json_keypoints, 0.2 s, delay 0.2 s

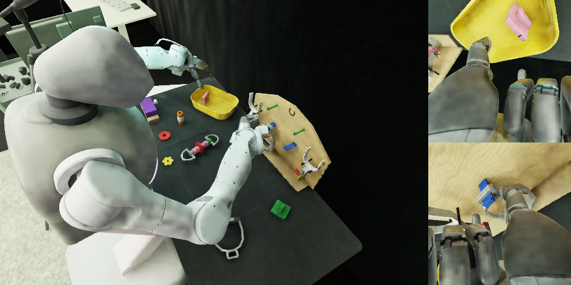R 633 -50 157, 97 1 -24, 1 -100 0, 57, tips -56 -63 202, -53 -131 201, -27 -79 96, -7 -82 91, 12 -87 82. L 574 371 134, 10 -17 -98, 82 57 -1, 72, tips -60 54 197, -60 140 198, -26 79 97, -7 82 92, 11 86 82. Camera 86 -554 926, 32 54 -78, 86 -51 0
{"right": {"points": [516.3, -50.7, 185.3, 632.6, -11.3, 156.7, 633.1, -88.7, 156.9], "thumb": [-56.1, -62.9, 201.6], "index": [-53.3, -131.3, 201.3], "middle": [-27.1, -78.7, 95.9], "ring": [-6.7, -81.8, 91.4], "little": [12.4, -87.0, 82.2]}, "left": {"points": [561.4, 391.9, 252.1, 611.5, 397.5, 133.9, 535.6, 345.4, 135.1], "thumb": [-59.6, 54.3, 197.0], "index": [-60.0, 139.8, 197.5], "middle": [-26.4, 78.6, 96.7], "ring": [-7.0, 81.6, 91.8], "little": [11.3, 86.1, 82.2]}}

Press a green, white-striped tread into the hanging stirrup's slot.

{"right": {"points": [477.3, -61.8, 234.1, 593.7, -11.6, 205.4, 594.0, -111.6, 205.8], "thumb": [-60.2, -53.1, 201.5], "index": [-58.6, -143.6, 200.6]}, "left": {"points": [561.7, 392.0, 252.4, 613.0, 398.4, 134.1, 534.5, 344.7, 135.4], "thumb": [-59.6, 54.5, 197.0], "index": [-60.0, 139.7, 197.5]}}
